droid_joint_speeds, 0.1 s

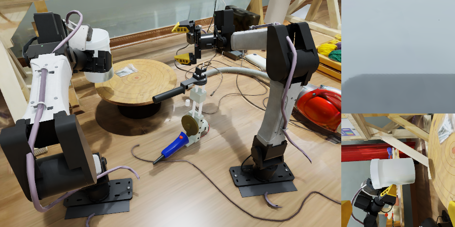R joints 10 99 75 4 -72 73, 393 -29 292, 12 99 -10, -3 -9 -100, 93. L joints 12 53 58 -36 24 13, 302 260 297, 86 -22 -46, -25 -97 0, 92. Camera -339 86 615, 74 -10 -67, -13 -99 0

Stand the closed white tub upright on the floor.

[0.00, 0.00, 0.00, 0.00, 0.00, 0.00, 0.00, 0.69, -0.17, -0.07, -0.20, 0.26, 0.21, 0.13]
